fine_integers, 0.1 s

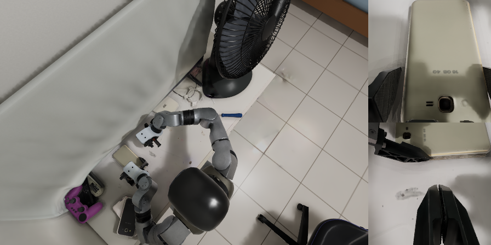R 306 0 59, 6 72 -69, 100 -10 -2, 0. L 299 106 18, 77 -2 -64, -3 -100 0, 82. Camera 86 -10 884, 18 -21 -96, -76 -65 0
30566,-29,5893,-18387,-16570,-7715,0,29894,10613,1813,28323,-482,13373,8157

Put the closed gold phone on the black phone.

30600,-49,6063,-17919,-16954,-7491,0,28506,10470,1897,28287,-567,13377,8220
